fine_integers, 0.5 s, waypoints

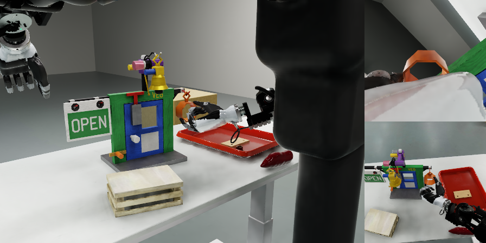R 465 -30 152, 99 2 12, 7 70 -71, 61, tips -28 94 193, -34 179 213, -42 112 160, -63 117 152, -84 123 145. L 461 410 255, -5 -50 -87, 100 -9 -1, 20, tips 23 122 188, 24 179 198, 32 129 148, 54 134 141, 75 138 136. Camera -334 658 391, 74 -62 -25, -64 -77 0
46504,-2982,15154,-5924,13613,-6369,6086,-2806,9395,19267,-3396,17860,21312,-4224,11243,16043,-6297,11725,15207,-8384,12260,14514,46050,40956,25457,20230,18523,-5452,1984,2257,12170,18825,2391,17904,19807,3219,12917,14757,5388,13385,14147,7534,13781,13571

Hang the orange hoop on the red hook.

46562,-3028,15036,-5942,13611,-6387,7536,-2791,9233,19259,-3283,18269,21187,-4224,11243,16043,-6297,11725,15207,-8384,12260,14514,46018,41033,25536,20227,18529,-5446,2520,2262,12240,18817,2395,17809,19801,3219,12917,14757,5387,13385,14147,7534,13781,13571
